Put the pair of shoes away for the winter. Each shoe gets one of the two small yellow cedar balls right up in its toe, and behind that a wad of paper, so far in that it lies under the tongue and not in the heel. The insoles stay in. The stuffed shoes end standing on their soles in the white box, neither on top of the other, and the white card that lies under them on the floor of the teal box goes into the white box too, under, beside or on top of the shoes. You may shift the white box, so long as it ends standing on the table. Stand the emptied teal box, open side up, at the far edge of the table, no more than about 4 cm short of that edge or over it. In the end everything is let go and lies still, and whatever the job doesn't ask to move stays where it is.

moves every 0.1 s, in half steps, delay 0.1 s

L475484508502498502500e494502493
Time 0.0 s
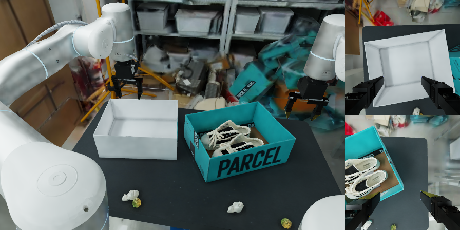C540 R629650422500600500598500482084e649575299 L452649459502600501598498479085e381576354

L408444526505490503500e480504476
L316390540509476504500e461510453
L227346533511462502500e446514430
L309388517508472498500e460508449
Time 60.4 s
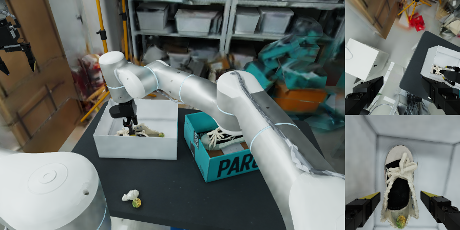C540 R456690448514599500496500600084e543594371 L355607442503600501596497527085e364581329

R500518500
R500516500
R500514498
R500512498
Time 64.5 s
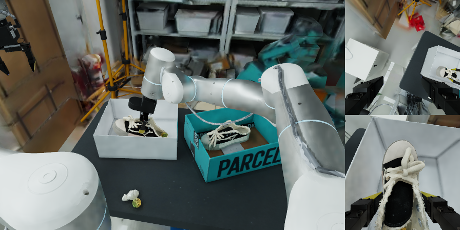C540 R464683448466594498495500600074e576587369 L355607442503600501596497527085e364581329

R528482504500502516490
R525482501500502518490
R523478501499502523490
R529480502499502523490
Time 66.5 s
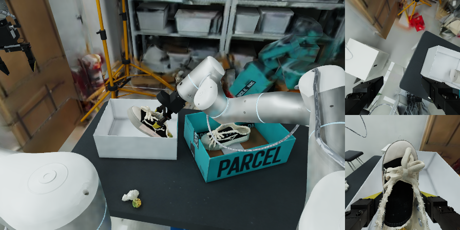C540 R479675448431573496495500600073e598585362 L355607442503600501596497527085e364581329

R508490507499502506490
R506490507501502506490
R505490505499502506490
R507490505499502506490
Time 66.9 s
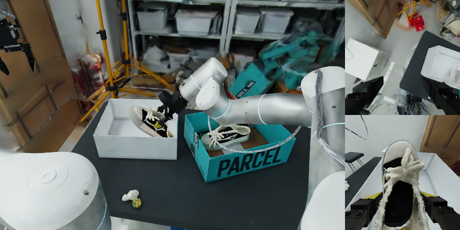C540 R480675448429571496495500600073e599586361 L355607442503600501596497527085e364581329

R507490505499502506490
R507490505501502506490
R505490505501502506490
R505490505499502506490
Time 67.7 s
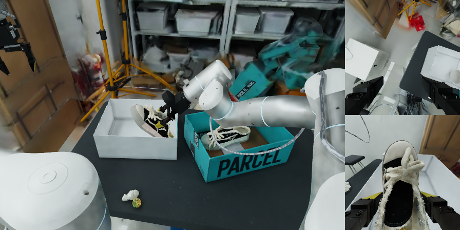C540 R481674448426567496495500600073e601587360 L355607442503600501596497527085e364581329

R499490506
R499490506
R499492504
R499492504
R499494504
R498496502
hold
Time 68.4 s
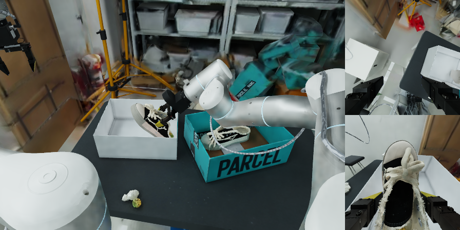C540 R481673448426567497496500600073e602587360 L355607442503600501596497527085e364581329

hold
hold
R495494503499500515490
R487486505500500529490
R493502497497500523490
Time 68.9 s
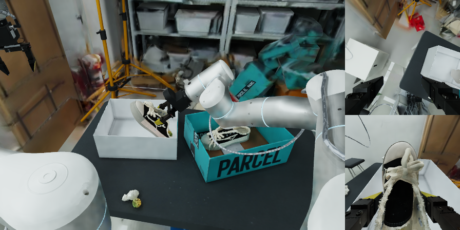C540 R480669451419558498496498600073e602588360 L355607442503600501596497527085e364581329

R493516487495500515490
R492512490497498513490
R490510490499498513490
R492510492499498513490
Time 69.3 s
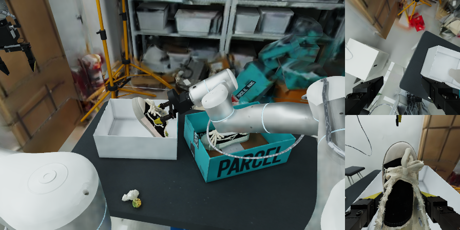C540 R479670451412548497496499600073e603592359 L355607442503600501596497527085e364581329

R492510493498498511490
R492512493498498511490
R493510495498498511490
R495512495498498511490
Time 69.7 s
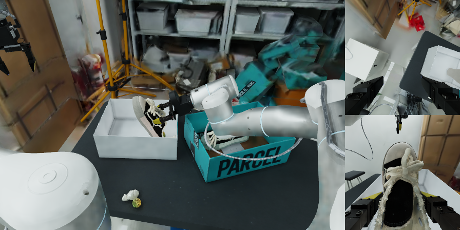C540 R478670451408540497496500600073e603595359 L355607442503600501596497527085e364581329

R493512495498500511490
R495510495498500509490
R494510493
R496508493
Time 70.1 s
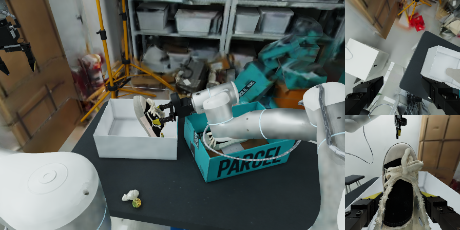C540 R477671451406534497497500600073e603596360 L355607442503600501596497527085e364581329

R497504495
R497504495
R497504495
R497502497
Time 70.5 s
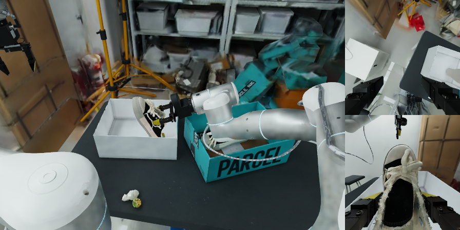C540 R477671450406534497497500600073e603596360 L355607442503600501596497527085e364581329

hold
hold
hold
hold
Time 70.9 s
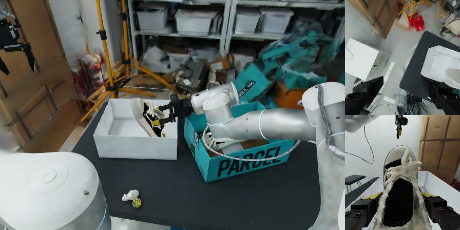C540 R477671450406534496496500600073e602596360 L355607442503600501596497527085e364581329

R489502496501500485490
R478502495502498471490
R464490494503496469490
R464488494503498469490
R467486501505500468490
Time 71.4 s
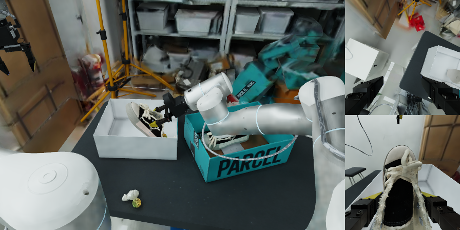C540 R474674448415553495495502600073e599592361 L355607442503600501596497527085e364581329

R468484503506500470490
R477482507505498485490
R477482507505498487490
R485494505503502477490
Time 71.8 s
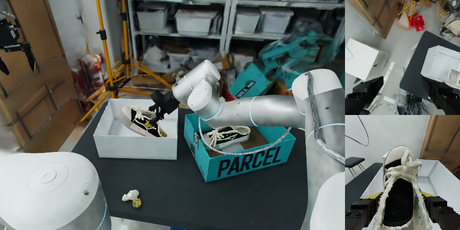C540 R469673447428569496495501600073e594588364 L355607442503600501596497527085e364581329

R478490503504500481490
R475480506503498485490
R481486506502500483490
R482486510504500483490
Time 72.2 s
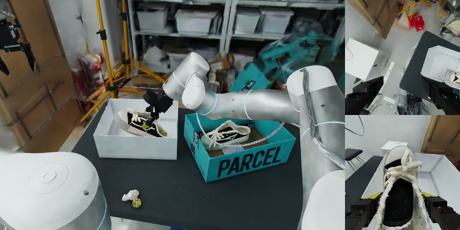C540 R466674446440580496495501600073e590587365 L355607442503600501596497527085e364581329

R481484508504500489490
R483488508503500485490
R489494506503500477490
R483490508504500479490
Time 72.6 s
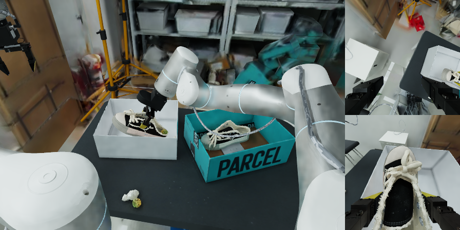C540 R465675445450587496494501600073e586587366 L355607442503600501596497527085e364581329

R482482510505500474490
R490488508505500466490
R484482510505498466490
R478480511505498468490
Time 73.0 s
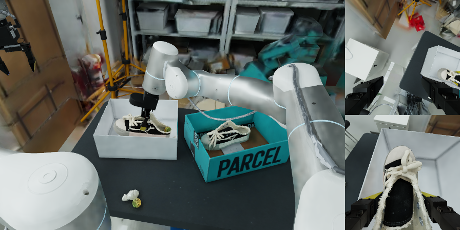C540 R466677445473596497494501600073e578587369 L355607442503600501596497527085e364581329

R480484511505498468490
R479484507503498469490
R477484505502500483490
R477486505503500485490
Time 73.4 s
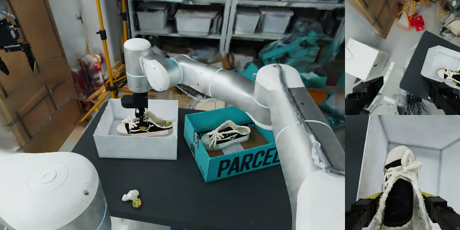C540 R465677446497600499492500600073e566589371 L355607442503600501596497527085e364581329

R497496507503500475490
R488496503502500479490
R477494499502500481490
R488496501502500473490
